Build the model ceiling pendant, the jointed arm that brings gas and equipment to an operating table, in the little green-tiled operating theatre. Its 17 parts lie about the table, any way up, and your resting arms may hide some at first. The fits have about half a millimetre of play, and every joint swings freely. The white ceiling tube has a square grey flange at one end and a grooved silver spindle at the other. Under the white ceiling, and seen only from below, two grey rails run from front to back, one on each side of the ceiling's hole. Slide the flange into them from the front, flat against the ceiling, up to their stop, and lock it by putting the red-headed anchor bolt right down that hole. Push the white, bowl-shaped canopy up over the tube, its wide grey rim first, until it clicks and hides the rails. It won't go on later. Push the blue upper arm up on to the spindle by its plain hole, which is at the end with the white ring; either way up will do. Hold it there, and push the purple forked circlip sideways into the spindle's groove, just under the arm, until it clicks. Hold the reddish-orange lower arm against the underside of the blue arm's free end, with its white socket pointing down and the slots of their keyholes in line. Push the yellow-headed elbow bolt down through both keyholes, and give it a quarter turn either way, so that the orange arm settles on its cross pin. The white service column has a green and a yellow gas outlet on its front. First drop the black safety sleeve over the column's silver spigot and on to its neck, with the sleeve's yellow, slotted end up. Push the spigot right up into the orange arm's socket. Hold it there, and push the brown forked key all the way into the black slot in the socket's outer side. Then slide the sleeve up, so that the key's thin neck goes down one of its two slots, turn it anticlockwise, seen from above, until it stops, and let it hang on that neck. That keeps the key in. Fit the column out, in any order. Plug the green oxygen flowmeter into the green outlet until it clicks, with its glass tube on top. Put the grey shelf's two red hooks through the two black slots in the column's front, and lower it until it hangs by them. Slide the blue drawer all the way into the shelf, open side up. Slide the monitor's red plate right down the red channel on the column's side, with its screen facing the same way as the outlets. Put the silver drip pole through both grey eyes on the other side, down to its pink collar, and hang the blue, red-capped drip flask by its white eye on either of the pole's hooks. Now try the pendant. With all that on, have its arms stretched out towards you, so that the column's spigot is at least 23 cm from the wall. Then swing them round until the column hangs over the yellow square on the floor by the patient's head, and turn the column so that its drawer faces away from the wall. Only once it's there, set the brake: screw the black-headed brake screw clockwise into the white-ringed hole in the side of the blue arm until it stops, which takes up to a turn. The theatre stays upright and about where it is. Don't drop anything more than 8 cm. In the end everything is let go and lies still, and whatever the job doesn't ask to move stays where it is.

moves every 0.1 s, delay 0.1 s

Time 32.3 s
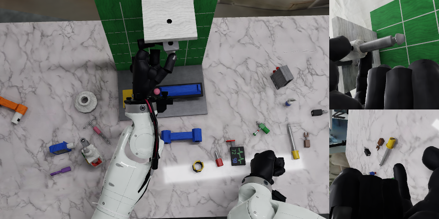C573 R581762281550586486475499403036e615679225 L503688345580449530463497593022e456720224

hold
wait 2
L498500501498500500490
L497499502495500501490
L498497502496500501490
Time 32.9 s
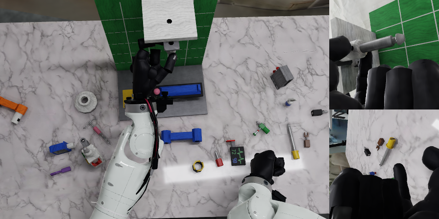C573 R581762281550586486475499403036e615679225 L503688345581451532464500593022e455720224

L498496503
L499499506e493499509
L499499508e492499512
L500499508
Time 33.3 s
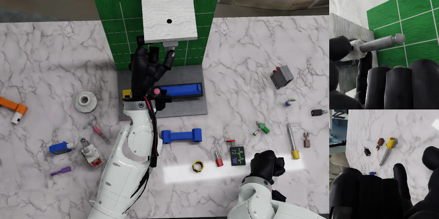C573 R581762281550586486475499403036e615679225 L502687347581451533463502593022e454720225

L500499507
L500499505
L499499505
L499499507
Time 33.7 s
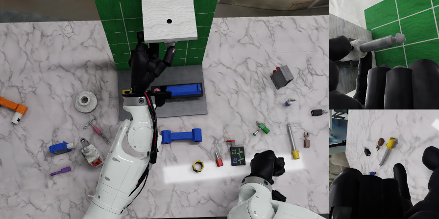C573 R581762281550586486475499403036e615679225 L503688350581451533464501593022e453719228

L499499505
L499499503e495499505
Le495500504
hold
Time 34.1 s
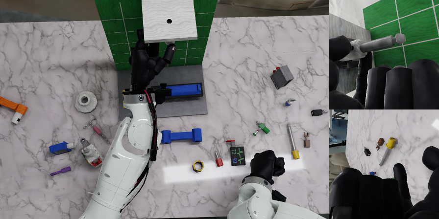C573 R581762281550586486475499403036e615679225 L503687351581451532464501593022e453719230

hold
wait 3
L500499504
L499499508
L499499509
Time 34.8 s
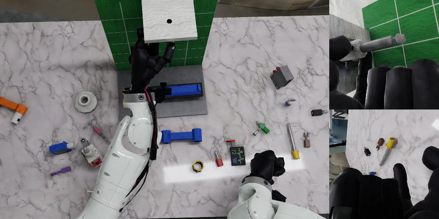C573 R581762281550586486475499403036e615679225 L502687352581451533463501593022e452719231

L499499508
L499499506
L499499507
L499500508
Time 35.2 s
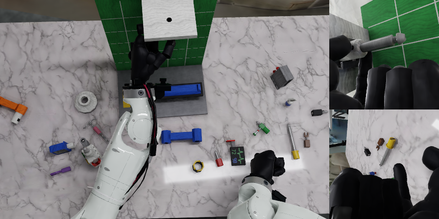C573 R581762281550586486475499403036e615679225 L502687355581451532464501593022e452718234

L499500508e495497509
L499501505e495498507
L500501502
hold
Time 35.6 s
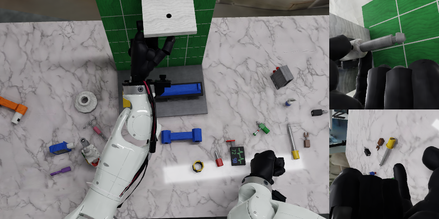C573 R581762281550586486475499403036e615679225 L502687356581451532464501593021e452717235

L500502501
L500502501
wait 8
L500501498
L500501495
L500501493
L500500493
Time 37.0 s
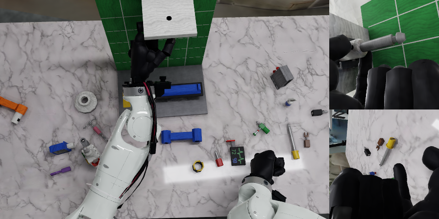C573 R581762281550586486475499403036e615679225 L502687355581451533463502593021e451718234

L501499494
L501499497
hold
hold
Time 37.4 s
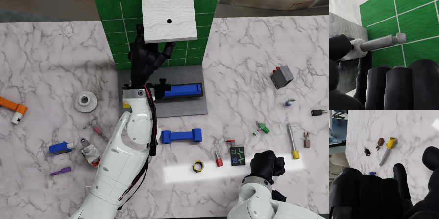C573 R581762281550586486475499403036e615679225 L502687354581451533463501593021e451718234

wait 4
L500499499
L500499502
L500499505
L499499507
L499499508
L499499506
L499499503
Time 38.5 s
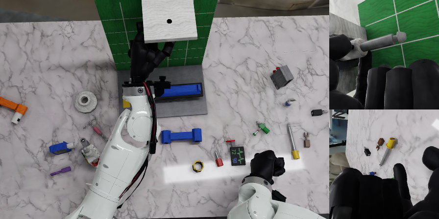C573 R581762281550586486475499403036e615679225 L502687356581452532463501593021e451717235

hold
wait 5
L500499502
L500499504
L500499503
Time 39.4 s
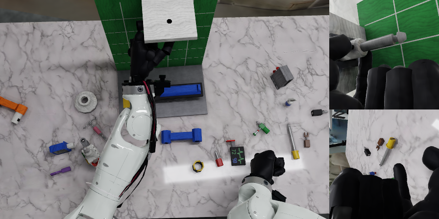C573 R581762281550586486475499403036e615679225 L502687357581451532464501593021e451717236

hold
hold
hold
L500500501500500500522
L500500501500500500522
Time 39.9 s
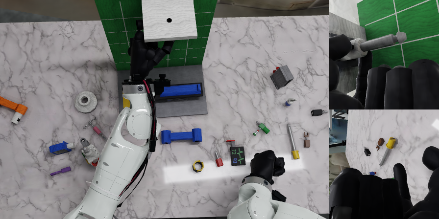C573 R581762281550586486475499403036e615679225 L502687357581451532464501593021e451717236

L500500501500500500514
L500502500
L500503500
L500503500
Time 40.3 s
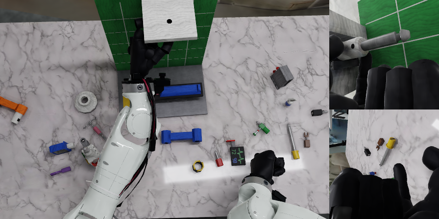C573 R581762281550586486475499403036e615679225 L502686357581451532464501593033e451717236

L500503500
L495506497
L489509495
L486509495
L487508496
L490506496
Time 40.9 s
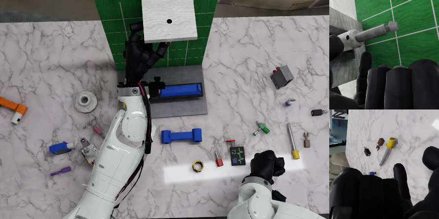C573 R581762281550586486475499403036e615679225 L497689356581451532463501593033e449718234

L492505496
L493504497
L493504497
L493504497
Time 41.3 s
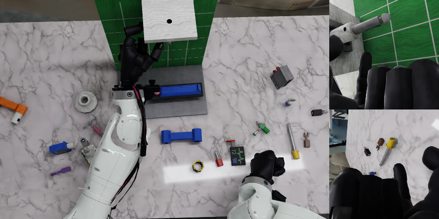C573 R581762281550586486475499403036e615679225 L494691354581451532463501593033e447719232

L494504497
L496503498
L498502499
hold
